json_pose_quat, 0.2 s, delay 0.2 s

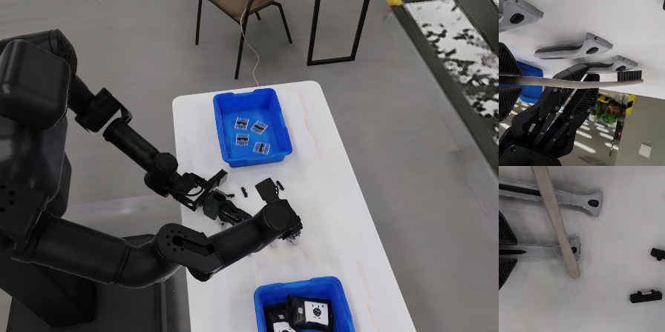R 582 -52 19, 18 34 -93, 92 27 27, 14. L 475 -43 51, 76 -63 -13, 24 9 97, 10. Camera 377 -625 1163, 9 59 -81, 99 -16 0
{"right": {"position": [0.582, -0.052, 0.019], "rotation": [0.027, -0.573, -0.797, -0.191], "gripper": 0.014}, "left": {"position": [0.475, -0.043, 0.051], "rotation": [0.624, 0.641, 0.394, 0.213], "gripper": 0.010}}

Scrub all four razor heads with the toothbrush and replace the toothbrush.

{"right": {"rotation": [0.028, -0.572, -0.797, -0.191], "gripper": 0.000}, "left": {"position": [0.484, -0.038, 0.046], "rotation": [0.621, 0.641, 0.397, 0.212], "gripper": 0.000}}
